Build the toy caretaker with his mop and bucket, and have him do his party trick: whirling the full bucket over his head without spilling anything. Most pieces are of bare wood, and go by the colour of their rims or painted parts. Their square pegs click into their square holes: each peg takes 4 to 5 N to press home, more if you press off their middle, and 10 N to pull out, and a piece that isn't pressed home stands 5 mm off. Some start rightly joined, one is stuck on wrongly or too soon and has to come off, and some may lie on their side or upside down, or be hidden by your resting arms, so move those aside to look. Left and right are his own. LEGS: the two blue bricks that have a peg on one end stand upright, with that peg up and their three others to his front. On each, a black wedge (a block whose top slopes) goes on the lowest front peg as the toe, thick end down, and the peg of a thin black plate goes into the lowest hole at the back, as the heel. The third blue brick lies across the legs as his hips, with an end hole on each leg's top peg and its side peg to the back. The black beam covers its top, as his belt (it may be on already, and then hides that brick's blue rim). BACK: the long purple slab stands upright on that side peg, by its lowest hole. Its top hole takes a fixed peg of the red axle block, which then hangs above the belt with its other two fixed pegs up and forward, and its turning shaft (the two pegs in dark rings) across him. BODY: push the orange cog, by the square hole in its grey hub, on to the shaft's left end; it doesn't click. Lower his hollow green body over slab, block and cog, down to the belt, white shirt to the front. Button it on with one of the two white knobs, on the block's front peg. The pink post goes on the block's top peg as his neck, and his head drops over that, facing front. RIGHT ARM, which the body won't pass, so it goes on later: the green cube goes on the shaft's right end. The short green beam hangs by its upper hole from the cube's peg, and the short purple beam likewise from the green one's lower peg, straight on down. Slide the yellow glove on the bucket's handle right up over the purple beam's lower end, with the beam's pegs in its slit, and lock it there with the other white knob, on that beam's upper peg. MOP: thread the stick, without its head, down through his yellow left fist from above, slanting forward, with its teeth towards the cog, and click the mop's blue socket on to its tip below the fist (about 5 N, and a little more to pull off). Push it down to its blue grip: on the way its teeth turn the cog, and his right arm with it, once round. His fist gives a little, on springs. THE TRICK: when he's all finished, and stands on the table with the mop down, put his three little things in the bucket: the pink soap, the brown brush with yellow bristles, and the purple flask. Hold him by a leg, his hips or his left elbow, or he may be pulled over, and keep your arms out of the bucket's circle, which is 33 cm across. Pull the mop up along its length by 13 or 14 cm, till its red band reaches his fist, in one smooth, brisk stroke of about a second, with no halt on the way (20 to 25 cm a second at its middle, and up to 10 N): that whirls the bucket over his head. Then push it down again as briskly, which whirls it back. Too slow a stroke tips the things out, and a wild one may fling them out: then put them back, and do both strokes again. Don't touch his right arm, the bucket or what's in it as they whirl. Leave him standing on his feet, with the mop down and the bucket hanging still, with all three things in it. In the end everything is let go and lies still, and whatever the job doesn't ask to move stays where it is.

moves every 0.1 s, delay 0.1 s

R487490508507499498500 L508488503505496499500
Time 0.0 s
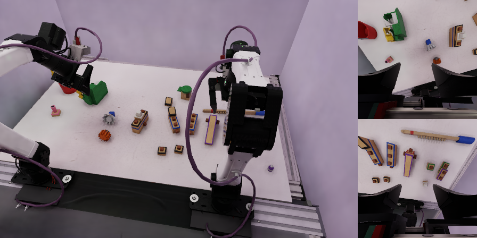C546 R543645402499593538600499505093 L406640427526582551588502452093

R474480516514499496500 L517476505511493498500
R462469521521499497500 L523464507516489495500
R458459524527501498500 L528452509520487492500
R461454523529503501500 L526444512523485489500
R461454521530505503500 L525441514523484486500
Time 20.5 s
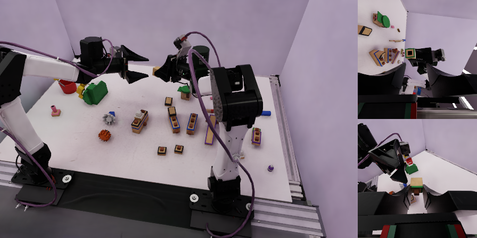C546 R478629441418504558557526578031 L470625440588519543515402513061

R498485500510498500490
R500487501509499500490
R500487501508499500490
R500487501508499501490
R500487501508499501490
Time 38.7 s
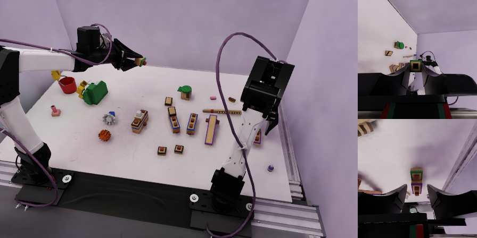C546 R579678404500600498596499472061 L461624454572529563536407503031

R499508498
R499506498
R498506497
R498506497
R498506497
R498506497
R498506497
R498506497
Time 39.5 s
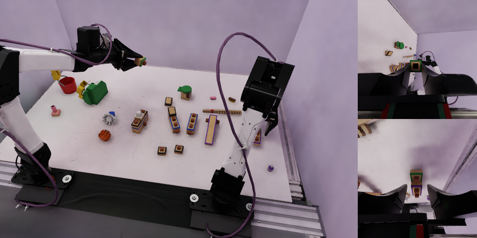C546 R579679405500600499596499472061 L461624454572529563536407503031

R498505497
R499503499
hold
hold
hold
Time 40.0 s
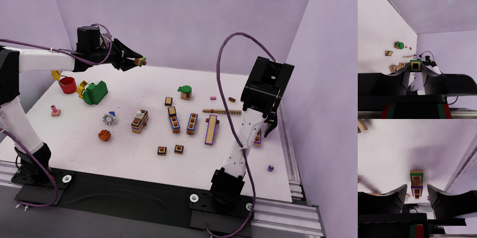C546 R579680404500600498596499472061 L461624454572529563536407503031

hold
R500500500500500500460
R500500500500500500460
R500500500500500500469
R499500500500500500490
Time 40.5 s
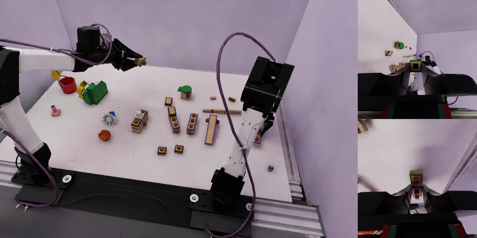C546 R579680404500600498596499472031 L461624454572529563536407503031

R499500499500500500490
R499500499500500500490
R500488500
R500476500
R497464508503496500490
R495453517508493499490
R491459529513487498490 L510501493
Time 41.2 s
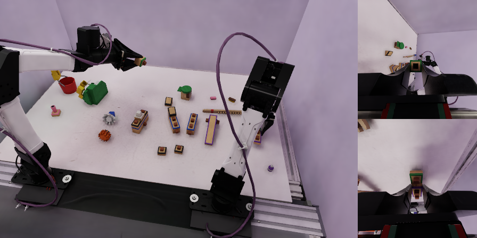C546 R579677404500600498596500472031 L461624454572529563536407503031

R486467536517483497490 L521502486
R479474543520479498490 L520502487
R476477549523477498490 L516501489
R477480550525476498490 L507502495
R476481549525476497490 L503502498
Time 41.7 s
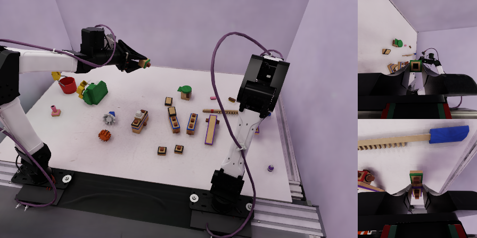C546 R575672414501599511600500490031 L466624451573530562537407501031

R475480549525476497490 L502501498
R474479551525476497490 L503501498
R472477551526476497490 L502501498
R471476550527476496490 L503502498
R469475549527476496490 L503502498
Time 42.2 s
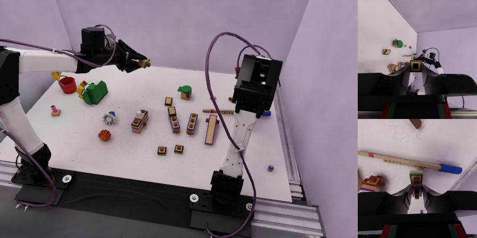C546 R567672428497594533598497518031 L466624451572529562537407501031

R468472549528475496490 L503502497
R466470550528475496490 L503502498
R465469548528475496490 L503502498
R463467546529476496490 L503502498
R461465544529476496490 L503502498
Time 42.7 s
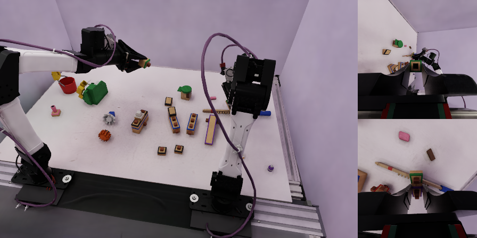C546 R556671440489586550591488540031 L466624451572530562537407501031

R460463542530476496490 L503502498
R459460542530475495490 L502502498
R457458539531475495490 L501502499
R456456537531475495490 L501502498
R454454534531475496490 L502502498
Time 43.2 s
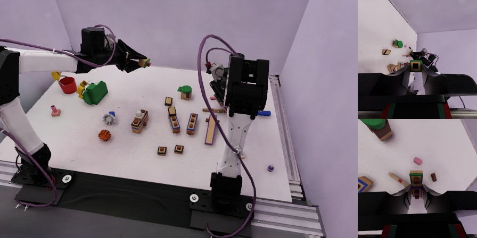C546 R546669448480576562579475556031 L465624452572530563536407503031

R453452532532475496490 L502502498
R451450529532475496490 L502502498
R450448526532475496490 L502502497
R450445523533476495490 L502502497
R450444520533476495490 L502502497
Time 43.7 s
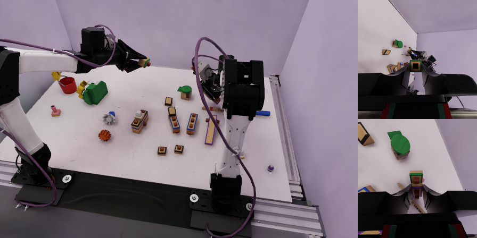C546 R531665455466561572561456566031 L465624452572529563536407503031

R450443515534476496490 L501503497
R449441512534476496490 L501503497
R449440509534477496490 L501502498
R448438506534477496490 L501501498
R448436502535477496490 L501501498
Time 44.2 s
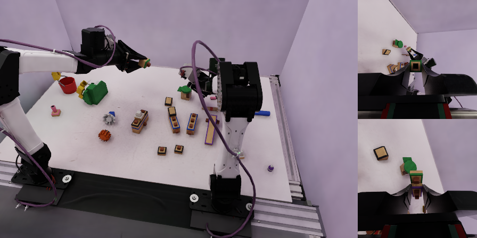C546 R516658456451545575542437565031 L465624452572530563536407503031

R449436498535477496490 L501501498
R450436493535478497490 L501501498
R450436490535478497490 L501501498
R450435486536479497490 L501501498
R451434483536479497490
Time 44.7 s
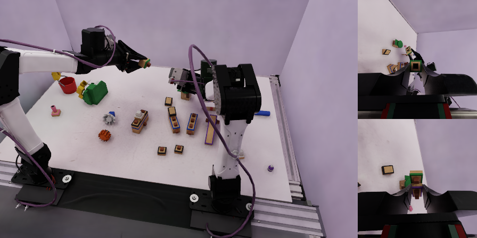C546 R502649454437528572525419553031 L466624451572529563536407503031

R455436480535480498490
R460438480533482498490
R466442481530484499490
R474450485524488500490
R477454485521490500490
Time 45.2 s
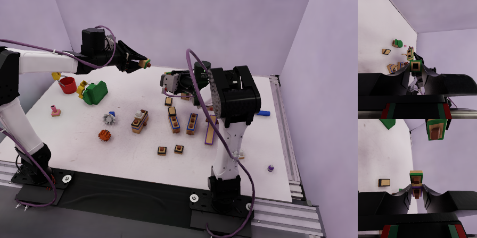C546 R491640449426513566514408535031 L466624451572529563536407503031

R480458485519491501490
R480459484518491501490
R480461484517491501490
R482462485516492501490
R483463485516492501490
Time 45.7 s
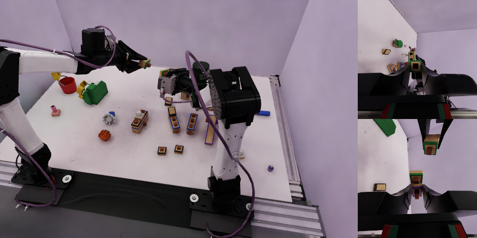C546 R487637447422508562512404527031 L466624451572529563536407503031

R483464485516493501490
R484464485515493501490
R485466487514493501490
R488467489512494502490
R490469491511495502490
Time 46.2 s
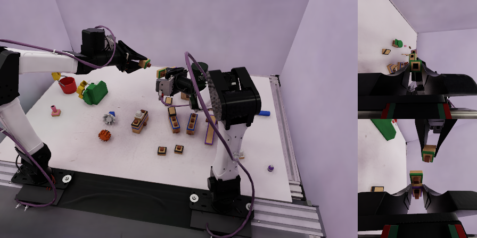C546 R485634445420505560510403522031 L466624451572529563536407503031

R491471491510496502490
R491471491510496502490
R491472491510496502490
R491472491510496502490
R491472491509496502490
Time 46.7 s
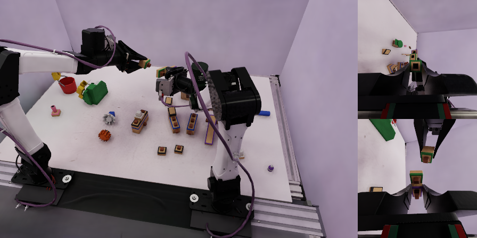C546 R485634445420505560510403521031 L466624451572529563536407503031

R491472492509496502490
R491473492509496502490
R491472492509496502490
R491473492509496502490
R491472492509496502490
R491473492509496502490
R491473492509496502490
R491473492509496502490
R491472492509496502490
R491473492509496502490
R492474492508496502490
R493478494507497501490
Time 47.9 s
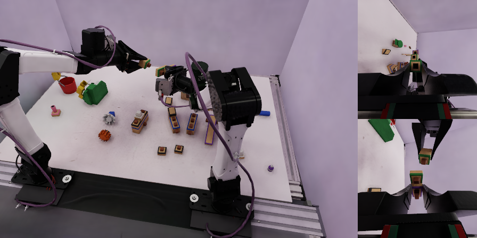C546 R484632444419503559510402519031 L466624451572529563536407503031

R494481494506497501490
R494481495506497501490
R494482495506497501490
R494482495506498501490
R494482495506498501490
R494482495506498501490
R495482495506498501490
R495482495506498501490
R495482495506498502490
R495482495505498502490
R495482495505498502490
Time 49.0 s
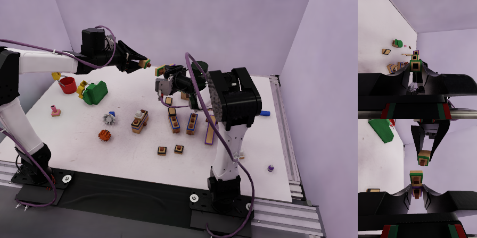C546 R484631444419502558510402518031 L466624451572529563536407503031

R495483495505498501490
R495483495505498501490
R495483495505498501490
R495483495505498501490
R495483495505498501490
R496485496504498501490
R497489497503499501490
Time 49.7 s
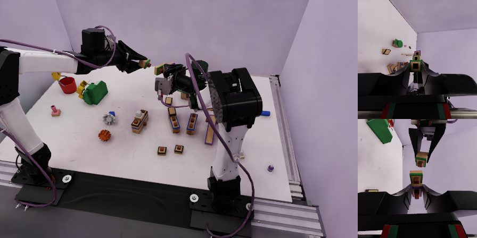C546 R483628443418500558510402515031 L466624451572529563536407503031

R498494500
R499497501
R499498501
R500498501
R500498501
R500498501
L503502500499498499490
R500499500 L507505499499497498490
L510507499499496498490
L512508498499496498490
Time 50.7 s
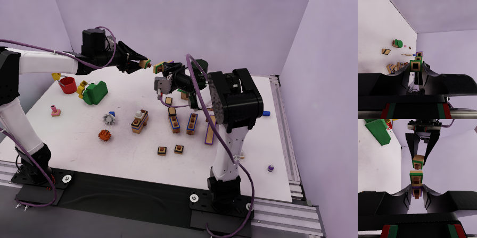C546 R482627442418499557511402514031 L466625451571529564535406504031

L511505500499497498490
L508504501500497499490
R500502501 L507505502
R500502500 L506506501
R500503500 L507507499
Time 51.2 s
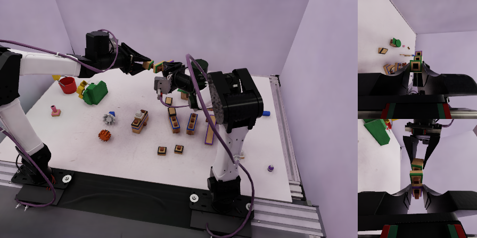C546 R482627442418499557511401513031 L470625449570528566533406505031

R500503500 L507507499499500500490
R499503500 L508507497499501500490
R499503500 L508507497499502500490
R498503500499499500490 L508507496
R498503499 L509507495499503500490
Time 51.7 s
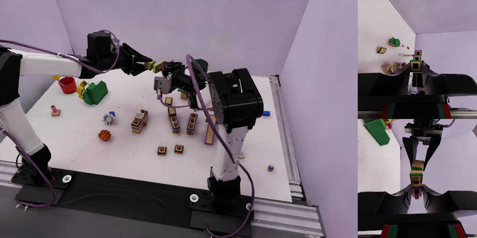C546 R482627442418498557511401513031 L471625449570528566533406505031

R498503499 L509507495499503500490
R498503500 L509507495499503500490
R498503500 L508507495499503500490
R498503500 L508507495498503500490
R498503500 L508507495498503500490
R498503500 L509507495498503500490
R498503500 L509507495499503500490
R498503500 L508507495499503500490
R498503500 L508508495499503500490
R498503500 L508507495499504500490
R499503500 L508507495499503500490
R498503500 L508507495498504500490
